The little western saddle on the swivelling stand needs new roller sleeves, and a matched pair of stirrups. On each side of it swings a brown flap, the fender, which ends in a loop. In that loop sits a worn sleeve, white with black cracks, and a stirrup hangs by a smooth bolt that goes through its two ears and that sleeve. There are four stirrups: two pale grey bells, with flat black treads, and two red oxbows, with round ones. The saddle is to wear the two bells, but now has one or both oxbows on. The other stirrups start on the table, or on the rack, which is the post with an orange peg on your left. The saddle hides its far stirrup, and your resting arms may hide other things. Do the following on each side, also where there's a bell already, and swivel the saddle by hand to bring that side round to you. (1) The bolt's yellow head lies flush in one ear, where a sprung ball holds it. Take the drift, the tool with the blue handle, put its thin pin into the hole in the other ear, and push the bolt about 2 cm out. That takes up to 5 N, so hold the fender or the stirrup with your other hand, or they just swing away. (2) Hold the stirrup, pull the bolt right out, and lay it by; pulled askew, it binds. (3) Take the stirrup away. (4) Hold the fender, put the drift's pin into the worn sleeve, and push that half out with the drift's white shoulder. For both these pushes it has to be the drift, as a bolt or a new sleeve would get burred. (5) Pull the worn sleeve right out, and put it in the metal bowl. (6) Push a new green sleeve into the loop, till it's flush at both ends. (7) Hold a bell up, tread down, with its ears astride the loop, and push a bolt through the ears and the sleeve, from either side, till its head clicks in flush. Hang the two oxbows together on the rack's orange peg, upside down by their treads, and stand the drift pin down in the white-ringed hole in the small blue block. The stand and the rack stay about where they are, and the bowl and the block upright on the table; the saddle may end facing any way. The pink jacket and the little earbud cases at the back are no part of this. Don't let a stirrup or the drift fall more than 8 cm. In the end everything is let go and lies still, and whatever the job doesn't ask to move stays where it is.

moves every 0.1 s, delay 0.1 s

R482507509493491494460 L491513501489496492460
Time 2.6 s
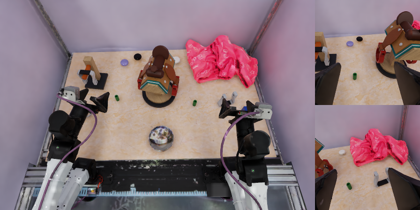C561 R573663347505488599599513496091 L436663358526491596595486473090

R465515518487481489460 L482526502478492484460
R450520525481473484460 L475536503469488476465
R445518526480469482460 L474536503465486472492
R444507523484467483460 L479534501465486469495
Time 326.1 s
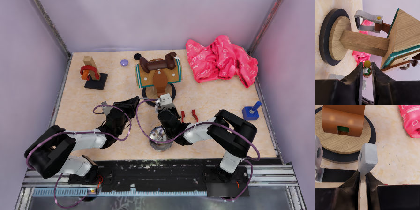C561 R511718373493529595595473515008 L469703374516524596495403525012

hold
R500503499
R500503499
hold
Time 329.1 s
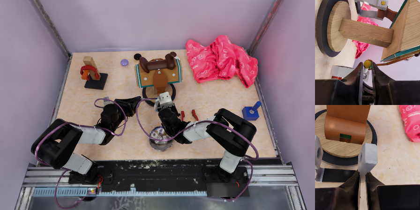C561 R510718375491528595594472517008 L471705375537522590495404526012

R502500501
R503500501
R502500501
R502500501
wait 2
R501499505 L501499500
R500498509 L503499500
R500498508 L504499501
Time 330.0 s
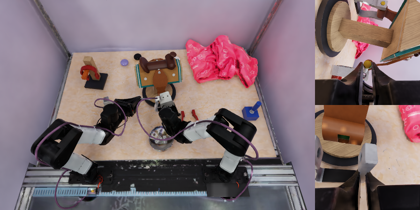C561 R511717376492529595594472517008 L471705375537522590495404526012

R499499505 L506499501
R499502501 L507499501
R499503500 L508498502
R499502503 L509498502
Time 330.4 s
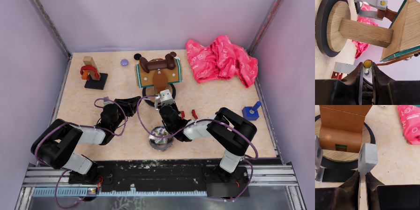C561 R510717377492528596595472517008 L471705375537522590495404526012

R499501506 L510498503
R498499509 L508498504
R498498510 L507498504
R498499509 L506498505
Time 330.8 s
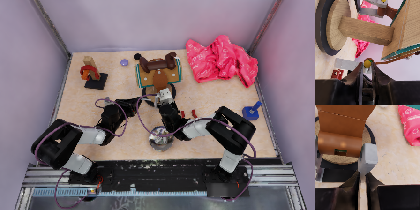C561 R510716380492528596595472517008 L472705375538522590495403526012

R499500509 L506498505
R499501505 L506498505
R500502503 L506499504
R500502500 L503502503
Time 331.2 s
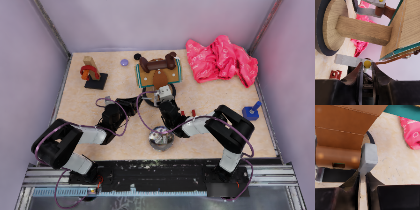C561 R509716382491528596595473516008 L474703375538521590495403524012

R500502499 L501504501
R501503499 L499504500
R501503499 L500502500
R501502499
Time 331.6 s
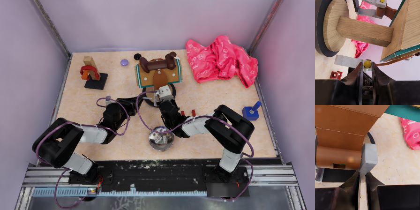C561 R509716382491528596595472517008 L474704376537522590495403526012

R501502499
hold
hold
hold
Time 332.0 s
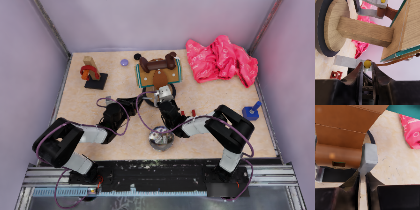C561 R510716382491529595594471517008 L474704376537522590495404526012

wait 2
L500499499500496499490
L500499499500492499490
L499499499499489499490
L496499501499486499490
